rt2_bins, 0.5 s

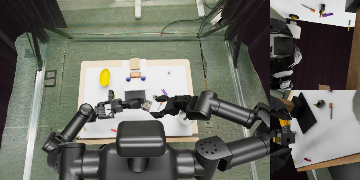R 303 -105 196, 20 62 -76, -90 43 11, 81. L 331 -44 181, 9 -100 0, 14 2 99, 48. Camera 3 16 1334, 34 -1 -94, -2 -100 1

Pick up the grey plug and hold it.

0 130 135 120 128 128 128 64 128 128 128 128 128 128 174
